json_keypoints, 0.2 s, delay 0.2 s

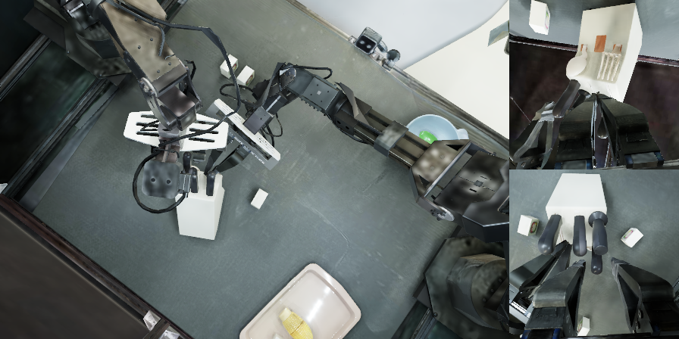R 135 -137 153, 27 12 -96, 48 -88 3, 29. L 130 -91 129, 90 -16 -41, 6 97 -23, 0. Camera 159 27 763, -12 -8 -99, -58 81 0
{"right": {"points": [102.1, -150.7, 267.3, 122.7, -115.2, 151.8, 146.5, -158.3, 153.4]}, "left": {"points": [22.4, -72.0, 178.1, 130.8, -81.2, 126.6, 129.5, -100.6, 131.2]}}

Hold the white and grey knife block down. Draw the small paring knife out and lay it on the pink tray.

{"right": {"points": [102.1, -150.7, 267.1, 122.8, -115.4, 151.7, 146.5, -158.3, 153.2]}, "left": {"points": [24.3, -70.0, 163.9, 133.3, -77.8, 113.2, 132.0, -97.3, 117.2]}}
